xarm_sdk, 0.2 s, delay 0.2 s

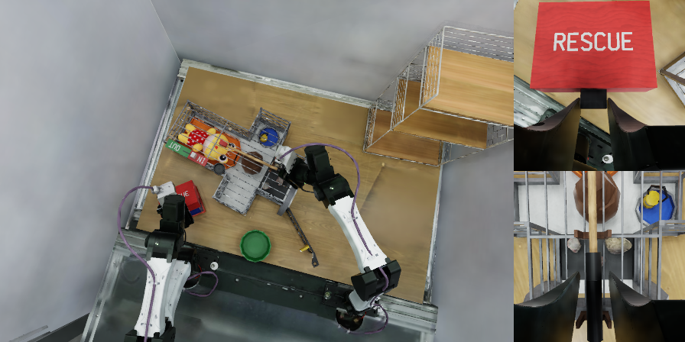R 374 38 159, 16 70 -69, 97 -23 -1, 34. L 156 355 116, 41 31 -86, 59 -81 -2, 30. Camera 172 93 1117, 19 4 -98, 23 -97 0
right.set_servo_cartesian([374.1, 37.8, 158.9, -178.8, -46.1, 75.8])
right.set_gripper_position(352)
left.set_servo_cartesian([156.1, 355.0, 115.9, -178.9, -31.0, 35.3])
left.set_gripper_position(313)

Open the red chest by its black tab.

right.set_servo_cartesian([373.8, 38.1, 159.0, -178.7, -46.1, 75.8])
right.set_gripper_position(358)
left.set_servo_cartesian([183.0, 369.1, 146.0, -180.1, -33.7, 35.2])
left.set_gripper_position(290)
